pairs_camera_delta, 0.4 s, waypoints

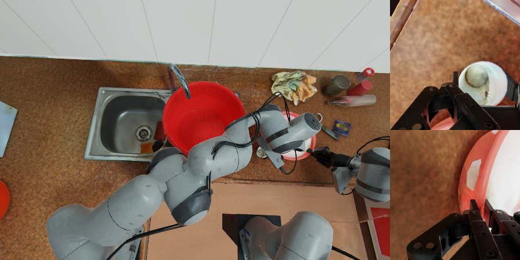R 554 105 905, -50 -25 83, -49 -71 -51, 12. L 333 111 933, -18 41 90, -50 -82 28, 59. Camera 950, 1 -32 -95

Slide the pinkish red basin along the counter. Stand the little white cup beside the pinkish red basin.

R: position x=+1 y=+0 z=-1 grip=+27 | L: position x=-1 y=+2 z=+2 rotation rx=+0.0 ry=+0.2 rz=+0.3 grip=+18
